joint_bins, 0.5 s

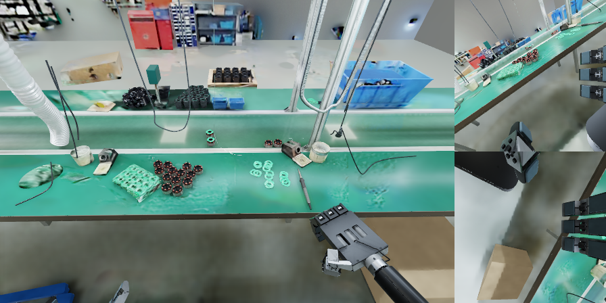R joints 73 -46 -122 -118 122 -46 -113, 335 -310 143, -9 -25 -96, -94 35 0, 75, tips -112 -54 138, -130 -138 139, -106 -159 138, -81 -177 131. L joints -9 -65 -158 134 -116 -81 -17, 219 409 141, 89 29 -35, 30 -95 -3, 114, tips -111 41 144, -161 174 130, -136 197 130, -109 215 122. Torso joints 27. Base. Camera 41 2 816, 75 0 -66, 0 -100 0

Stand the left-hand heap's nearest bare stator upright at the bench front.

128 128 128 128 128 128 128 166 128 128 128 128 128 128 128 128 128 128 128 128 128 128 128 128 128 128 128 255 128 128 128 128 128 128 128 128 128 128 128 128 128 146 138 128
